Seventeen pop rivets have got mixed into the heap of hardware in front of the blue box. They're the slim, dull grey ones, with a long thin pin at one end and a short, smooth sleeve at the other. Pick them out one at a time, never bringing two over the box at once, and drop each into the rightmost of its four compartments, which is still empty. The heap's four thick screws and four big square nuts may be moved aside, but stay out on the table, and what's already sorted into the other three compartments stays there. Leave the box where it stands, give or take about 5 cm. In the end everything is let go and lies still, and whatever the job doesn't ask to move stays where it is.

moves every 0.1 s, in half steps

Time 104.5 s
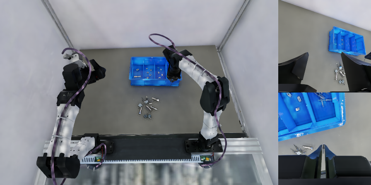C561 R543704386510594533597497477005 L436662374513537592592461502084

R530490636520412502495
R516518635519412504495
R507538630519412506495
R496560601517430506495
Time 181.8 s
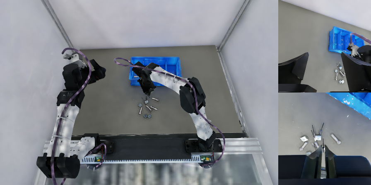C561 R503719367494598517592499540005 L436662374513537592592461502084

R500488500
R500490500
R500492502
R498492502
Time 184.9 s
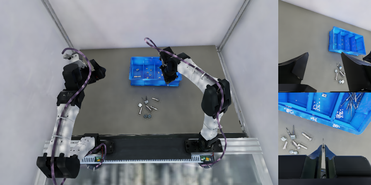C561 R535704382491594533596500526005 L436662374513537592592461502084

R584516618514502503495
R560524637517502504495
R540538657519502504495
R519578631512498503495
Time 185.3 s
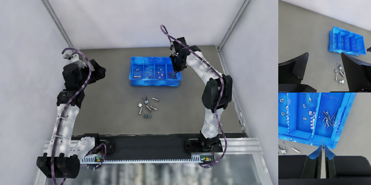C561 R547702398492591542598500520005 L436662374513537592592461502084

R506610598506496501495
R496610555502494500495
R489594531500494500495
R491574515
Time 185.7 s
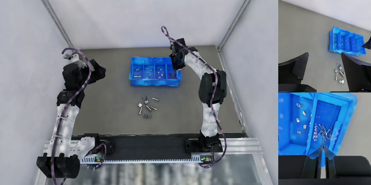C561 R548712410491589546598499520005 L436662374513537592592461502084

R493558509
R495554507496496498495
R496554500494496499495
R496556498492496499495
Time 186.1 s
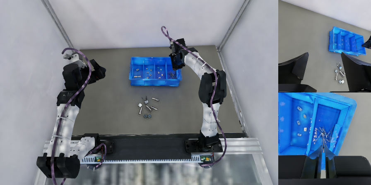C561 R548713411491587548598499520005 L436662374513537592592461502084

R498556496490496499495
R498550496490496499495
R500534496494498499495
R498512496
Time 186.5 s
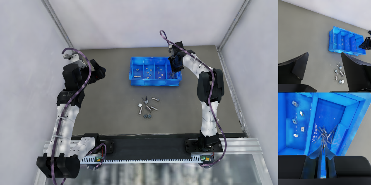C561 R548720410491590543598500522005 L436662374513537592592461502084

R498496500
R498490504
R500490502
R500490500
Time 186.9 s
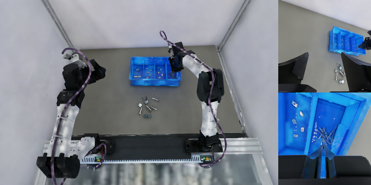C561 R548721411490590543598500522005 L436662374513537592592461502084

R500490500
R500490500
R500492500
R500492500
R500492500
R500492500
R500492500
R500492500
R500492500
R500492500
R500492500
R500492500
R500494500
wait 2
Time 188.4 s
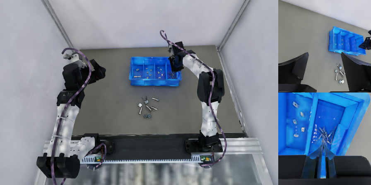C561 R548720411490589544598500522005 L436662374513537592592461502084

hold
R500500500498500500514
R500500500500500500513
R500500500500500500512
hold
